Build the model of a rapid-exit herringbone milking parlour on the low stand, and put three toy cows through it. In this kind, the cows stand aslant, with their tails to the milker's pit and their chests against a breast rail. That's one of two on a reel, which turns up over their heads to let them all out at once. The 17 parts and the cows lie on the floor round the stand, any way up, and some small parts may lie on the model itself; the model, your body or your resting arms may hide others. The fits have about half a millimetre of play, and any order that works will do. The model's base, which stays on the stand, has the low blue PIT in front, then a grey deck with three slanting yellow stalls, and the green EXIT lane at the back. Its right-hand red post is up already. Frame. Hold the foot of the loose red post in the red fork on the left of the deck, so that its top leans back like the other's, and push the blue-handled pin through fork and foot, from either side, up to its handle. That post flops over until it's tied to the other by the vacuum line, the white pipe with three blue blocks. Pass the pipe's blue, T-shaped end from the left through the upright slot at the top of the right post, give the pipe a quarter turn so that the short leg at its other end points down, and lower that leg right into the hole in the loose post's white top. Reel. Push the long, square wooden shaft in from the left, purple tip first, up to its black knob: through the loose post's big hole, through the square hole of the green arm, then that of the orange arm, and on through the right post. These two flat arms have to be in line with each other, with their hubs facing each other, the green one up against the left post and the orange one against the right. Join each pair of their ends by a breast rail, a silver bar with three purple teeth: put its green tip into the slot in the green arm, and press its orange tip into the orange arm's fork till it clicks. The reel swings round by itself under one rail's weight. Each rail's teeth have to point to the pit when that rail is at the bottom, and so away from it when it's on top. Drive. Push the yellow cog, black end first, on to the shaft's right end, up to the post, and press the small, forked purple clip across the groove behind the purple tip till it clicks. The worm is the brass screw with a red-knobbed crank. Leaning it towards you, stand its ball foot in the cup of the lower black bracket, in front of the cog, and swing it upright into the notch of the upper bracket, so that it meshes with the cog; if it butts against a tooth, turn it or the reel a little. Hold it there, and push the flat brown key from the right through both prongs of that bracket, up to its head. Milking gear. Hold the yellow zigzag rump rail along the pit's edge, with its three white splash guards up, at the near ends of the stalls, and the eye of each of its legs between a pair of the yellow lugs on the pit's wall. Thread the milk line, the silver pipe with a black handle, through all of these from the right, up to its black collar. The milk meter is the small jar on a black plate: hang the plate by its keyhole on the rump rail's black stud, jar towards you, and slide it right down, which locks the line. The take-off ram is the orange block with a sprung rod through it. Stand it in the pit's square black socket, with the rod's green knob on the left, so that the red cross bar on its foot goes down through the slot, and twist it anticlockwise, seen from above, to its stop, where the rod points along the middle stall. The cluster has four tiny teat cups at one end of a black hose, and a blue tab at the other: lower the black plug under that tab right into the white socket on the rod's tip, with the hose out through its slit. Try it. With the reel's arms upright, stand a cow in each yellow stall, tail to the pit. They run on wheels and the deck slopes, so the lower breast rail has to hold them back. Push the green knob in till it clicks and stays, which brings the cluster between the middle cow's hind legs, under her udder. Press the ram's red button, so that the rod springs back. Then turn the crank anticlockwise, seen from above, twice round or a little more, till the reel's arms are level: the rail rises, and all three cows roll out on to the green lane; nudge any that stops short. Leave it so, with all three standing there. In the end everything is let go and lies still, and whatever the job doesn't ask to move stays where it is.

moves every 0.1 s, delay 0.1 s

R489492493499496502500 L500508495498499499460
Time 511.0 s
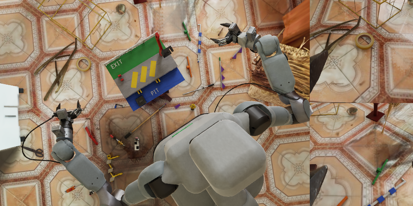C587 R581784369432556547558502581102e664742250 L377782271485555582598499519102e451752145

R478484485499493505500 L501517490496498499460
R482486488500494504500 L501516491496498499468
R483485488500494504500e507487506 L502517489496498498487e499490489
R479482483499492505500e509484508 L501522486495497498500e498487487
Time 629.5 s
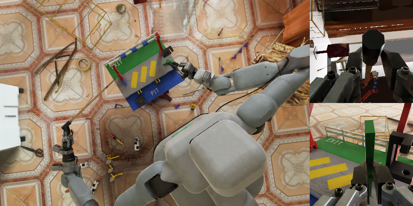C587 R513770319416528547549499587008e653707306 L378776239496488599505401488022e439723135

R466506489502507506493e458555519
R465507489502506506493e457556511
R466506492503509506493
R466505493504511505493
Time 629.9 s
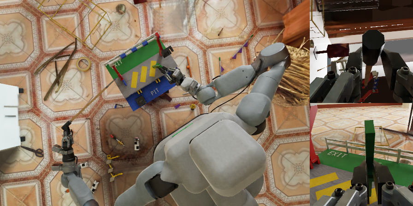C587 R498771315420519557559500581008e634730313 L378776239496488599505401488022e439723135

R465505491504513505493
R467504493504514505493e447564473
R479504495502509503493e475546470
R486506499501509502493
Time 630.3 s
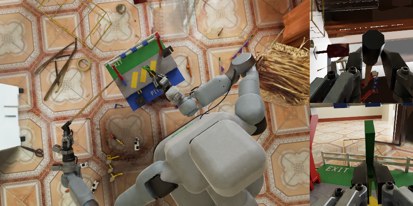C587 R485772312430509571571500570008e612753309 L378776239496488599505401488022e439723135

R483503499503510503493
R480502496503508503493e477534466
R486504499502506501493e489530463
R491506500500506501493
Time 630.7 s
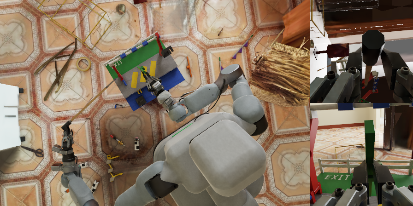C587 R478773311439504579579500561008e602766298 L378776239496488599505401488022e439723135

R492502500501505501493
R492501499501504501493e493516473
R493501499501504501493e498518468
R495505499500504501493
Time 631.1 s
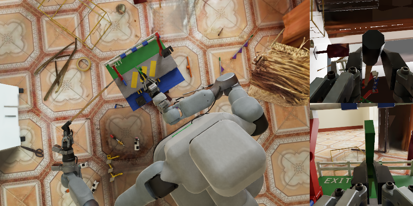C587 R475774310444501583583501556008e599772288 L378776239496488599505401488022e439723135

R493502500501504501493
R494501500501503501493e497512474
R497500500e503509477
R502504502
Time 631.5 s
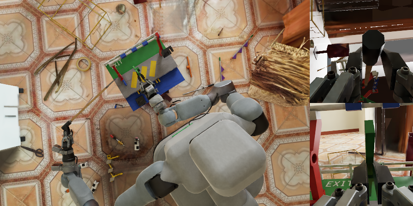C587 R472774310447499585585501553008e596777280 L378776239496488599505401488022e439723135

R500499502
hold
hold
L501500503500500502490
L503499506501499503490
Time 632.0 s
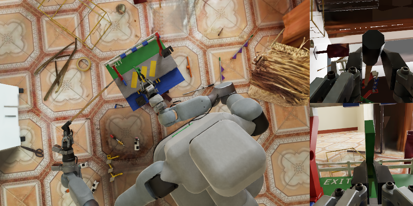C587 R472775310448500585585501552008e597777278 L377777239496488599506401489022e439723135

L503499506
L504499506501500502490
L504499507500500503490
L504498507501500502490
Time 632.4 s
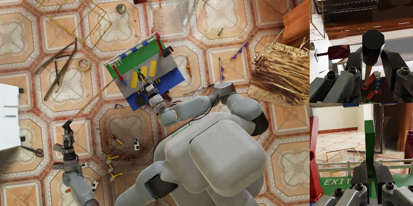C587 R472775310448500585585501552008e597777278 L378777241495487599510401488022e439723135

L502498503
hold
hold
hold
